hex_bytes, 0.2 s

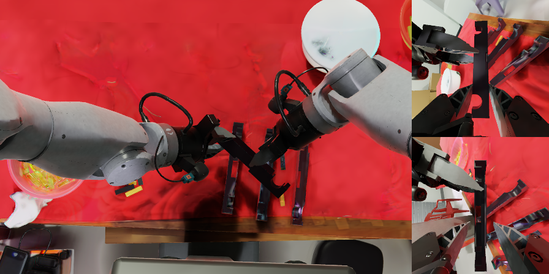R 102 977 143, -60 70 -39, 49 71 51, 43. L 39 984 181, 73 65 19, -50 70 -51, 29. Camera 1086, 0 98 19, 100 0 0

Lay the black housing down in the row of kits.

8017FA83A800800800790800800800800800800FFF
